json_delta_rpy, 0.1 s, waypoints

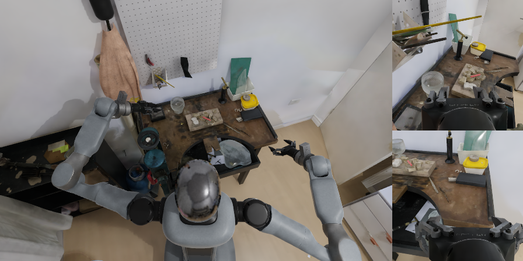R 427 -443 122, 74 34 -58, 42 -91 2, 102. L 579 241 258, 46 -71 -53, -79 -60 12, 50. Camera -193 -7 1211, 54 2 -84, 2 -100 -1

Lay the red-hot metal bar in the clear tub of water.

{"left": {"position": {"x": 8.6, "y": -22.9, "z": -20.0}, "rotation": {"roll": 3.0, "pitch": 2.1, "yaw": -1.8}, "grip": 0.39}}
